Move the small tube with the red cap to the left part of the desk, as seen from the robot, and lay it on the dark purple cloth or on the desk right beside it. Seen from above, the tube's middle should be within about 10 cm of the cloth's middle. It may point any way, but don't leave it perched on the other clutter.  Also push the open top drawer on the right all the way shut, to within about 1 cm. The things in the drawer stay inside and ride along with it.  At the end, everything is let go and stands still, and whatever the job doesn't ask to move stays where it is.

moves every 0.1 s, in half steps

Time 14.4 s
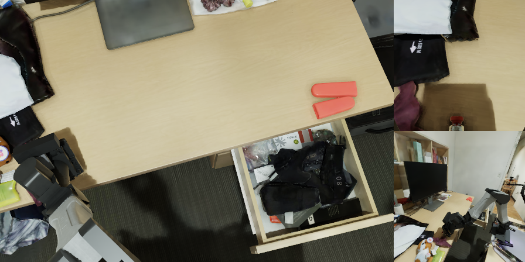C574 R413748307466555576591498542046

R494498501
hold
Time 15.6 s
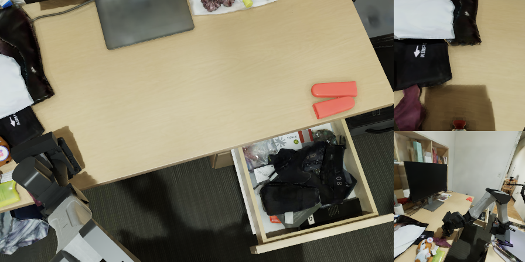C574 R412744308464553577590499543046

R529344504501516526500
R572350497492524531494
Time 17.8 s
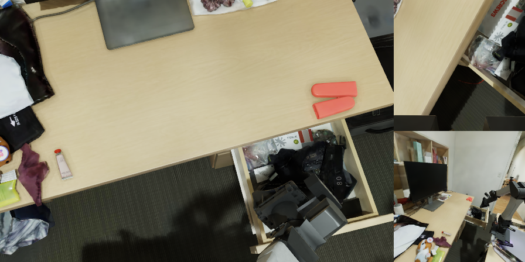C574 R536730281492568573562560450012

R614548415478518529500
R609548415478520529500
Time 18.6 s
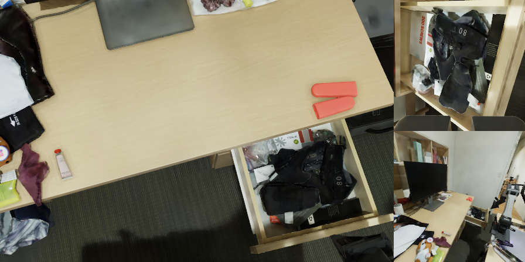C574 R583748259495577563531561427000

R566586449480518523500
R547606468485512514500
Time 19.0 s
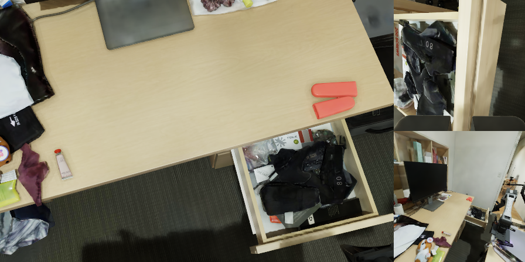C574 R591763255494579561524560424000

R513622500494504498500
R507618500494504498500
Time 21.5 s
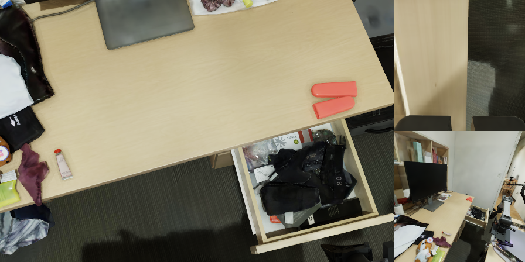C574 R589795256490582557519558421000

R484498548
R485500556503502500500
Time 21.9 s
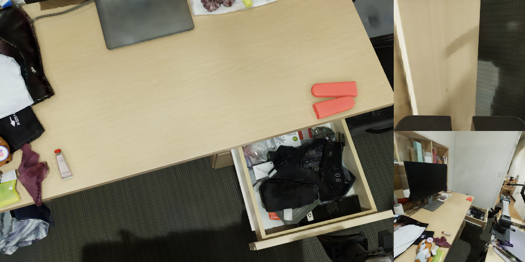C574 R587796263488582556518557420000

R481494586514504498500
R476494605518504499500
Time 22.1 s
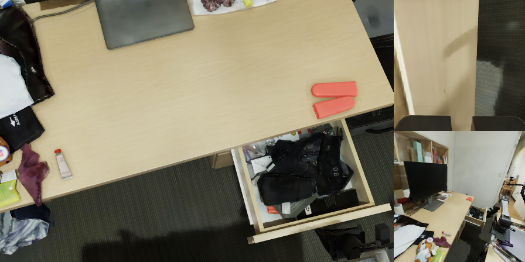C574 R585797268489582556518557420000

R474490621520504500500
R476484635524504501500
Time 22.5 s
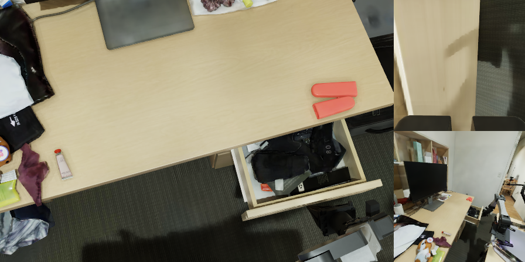C574 R581797283489580559518560422000

R473488642532508504500
R473490640531508506500
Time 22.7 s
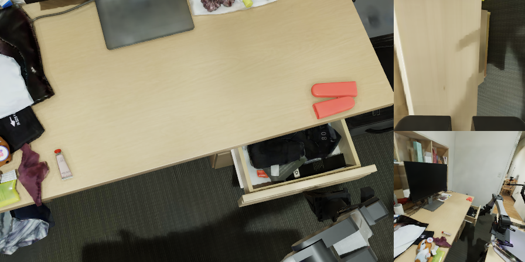C574 R578797295490577563516564425000

R472488637529508504500
R478486636528506503500
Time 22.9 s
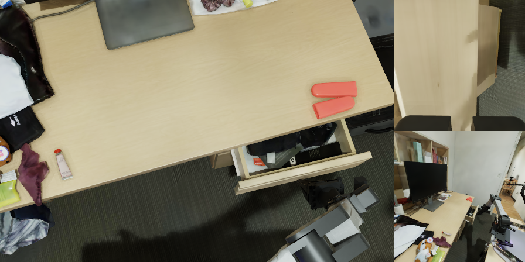C574 R576798302489575566514567427000

R483482640529506502500
R484480641529506502500
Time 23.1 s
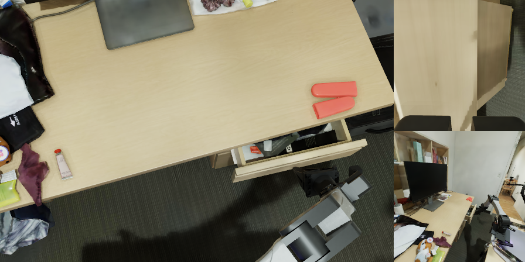C574 R573798314489571569512570430000

R485478639529506502500
R485478629526504502500
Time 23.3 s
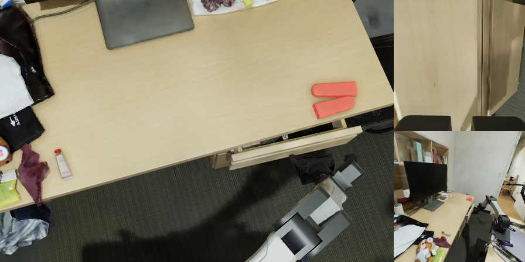C574 R571799323490568572511573433000

R487476618526504502500
R491476598523504502500
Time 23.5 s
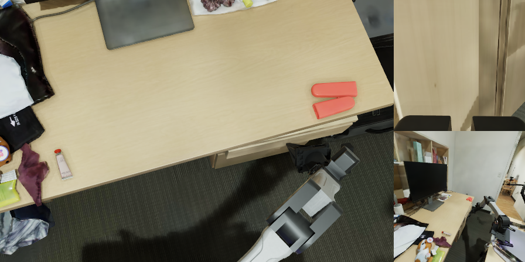C574 R569798332490565575511576436000

R493478582520504503500
R495482564516504502500
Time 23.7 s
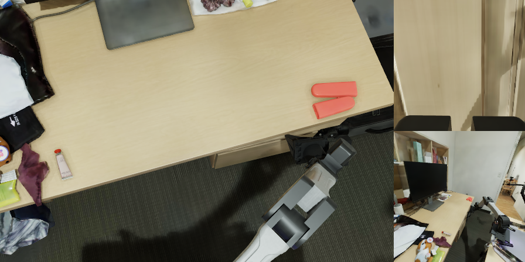C574 R569797337491563577510577438000

R496486549514502501500
R494488538510500500500
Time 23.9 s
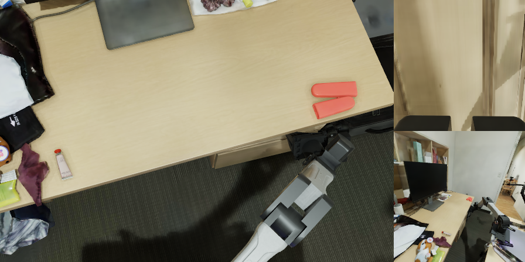C574 R568797341491561579509579439000

R495490534508500499500
R496490529507500500500
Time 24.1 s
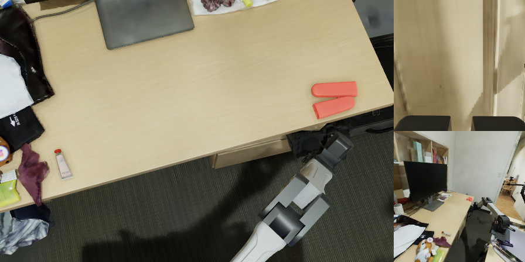C574 R568797343491560579508580440000

R496490529506500499500
R496490525506500499500
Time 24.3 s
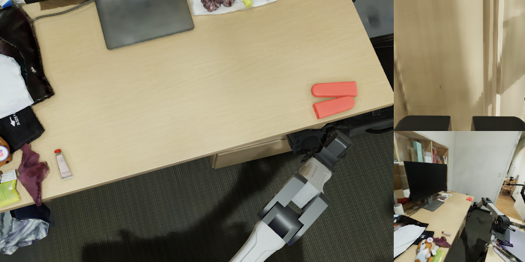C574 R568797344491560579508580441000

R497492518
R498492513
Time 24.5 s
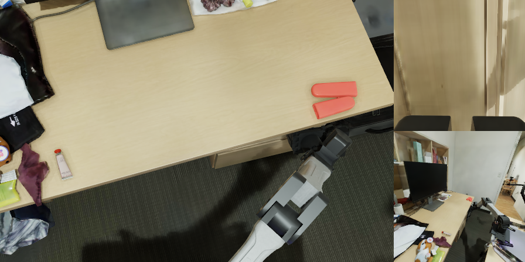C574 R568796345491560580508580441000

R498494509
R498494509
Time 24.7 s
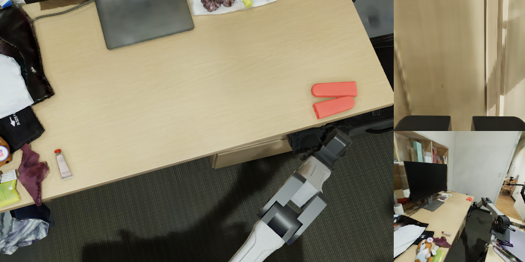C574 R568796345491560580508580441000

R498494509
R500494507
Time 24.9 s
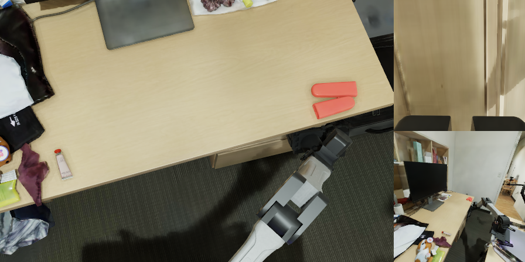C574 R568796345491560580508580441000

R501494508
R500496507
R500496507
R501496506
R501496506
R501496506
R501496506
R501496506
R501496506
R501496506
R501496506
R508484496506498495514
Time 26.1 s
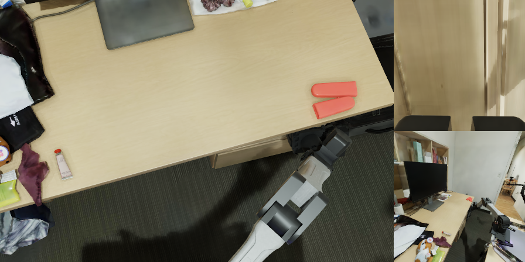C574 R568796345491560580507580441000

R517474488510496493514
R522468457510496493540
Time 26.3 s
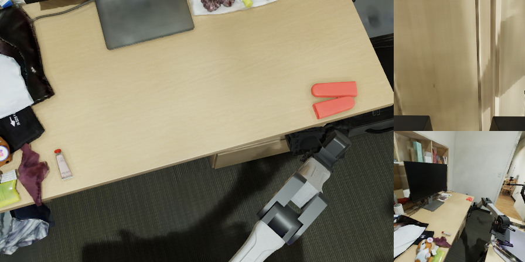C574 R568798344492560580508580440020

R526450435512494494525
R524444415508494499540
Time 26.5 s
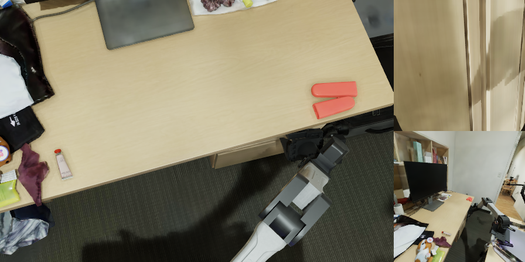C574 R566800338490560579507580440048

R542434411508496496521
R548432429509498492522
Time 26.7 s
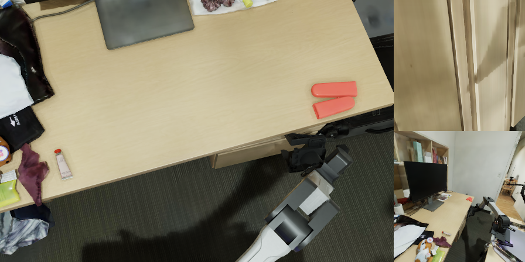C574 R568798331490561579505579439068

R539440444509498492507
R523448470508496493506
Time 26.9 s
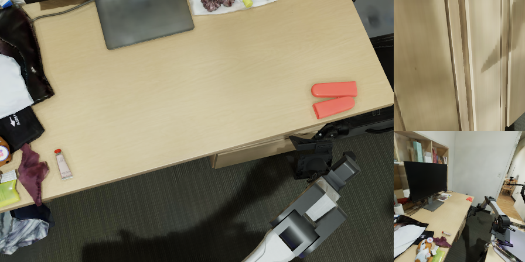C574 R571797327492560579506580440075

R510456483506494495500
R508458489505494496500
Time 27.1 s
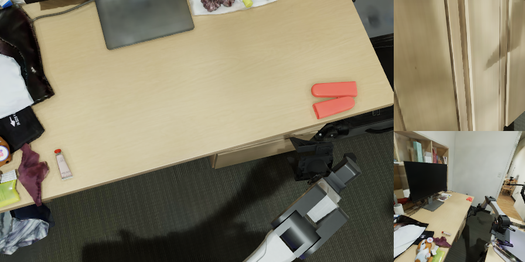C574 R571797327492560580506580440074

R509458492505494496500
R509456492505496496500
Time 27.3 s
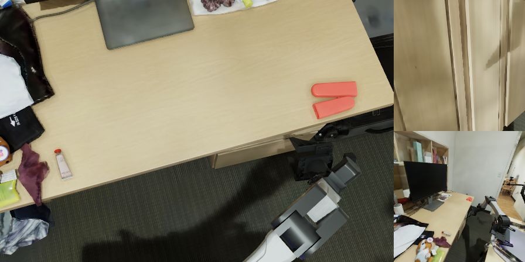C574 R571797327492560580507580441074

R508456493504496498500
R509460494
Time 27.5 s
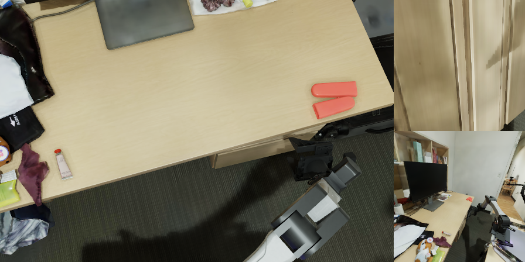C574 R570794327491559580508581442074

R512470497
R506486492
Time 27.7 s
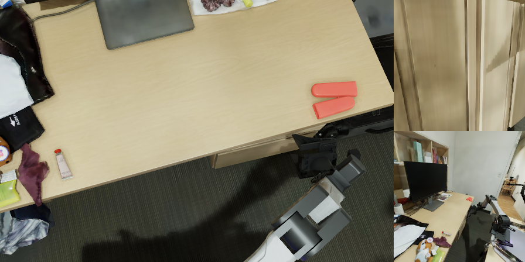C574 R572791328492557582511582444074

R498504489
R490514487495500506500
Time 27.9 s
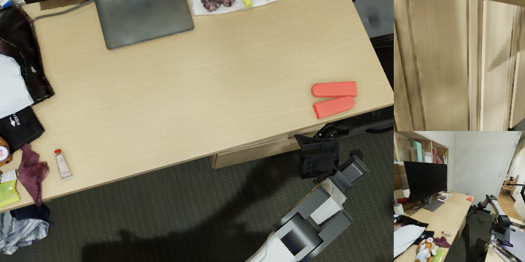C574 R573789327492557582511582444074

R489514492495500506500
R492512494
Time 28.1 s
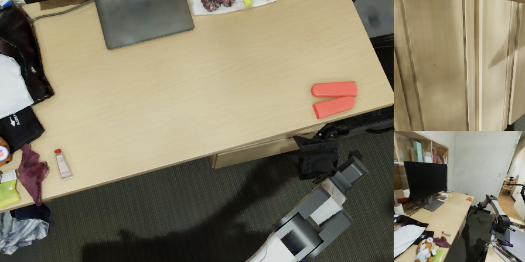C574 R572790326491558581509581443074

R497510498
R498508499
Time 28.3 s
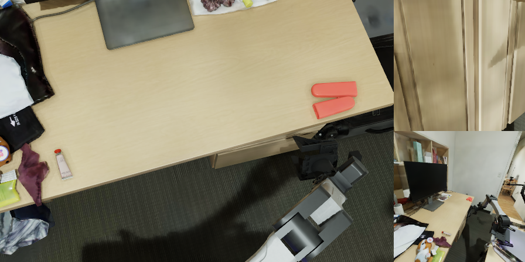C574 R572790326491558581509581443074

R497508500
R497508500
R498508499
R498508499
R498506499
R498506499
R498506499
R500506500
R500506500
R500506500
R500506500
R500506500
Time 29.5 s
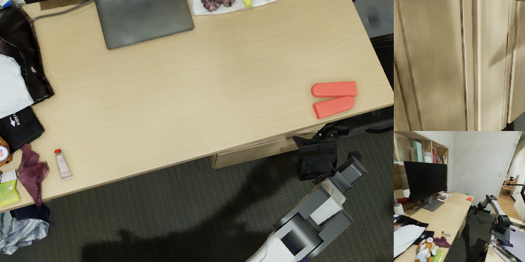C574 R572791326490558581509581442074

hold
hold
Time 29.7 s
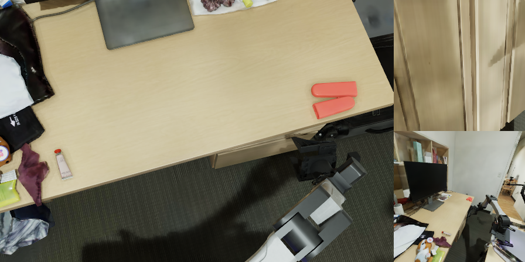C574 R571791326490559580508581442074

R505496504
R505496504
R505496504
R504496505
R502496504
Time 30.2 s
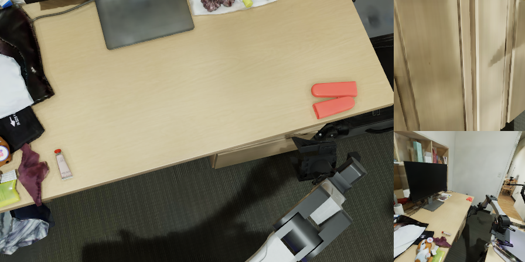C574 R572791326490559580509581442074

R503496502
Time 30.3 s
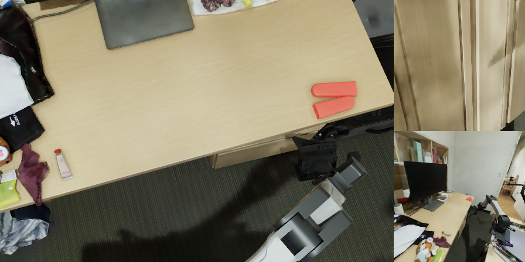C574 R572791326490558581509581442074

done
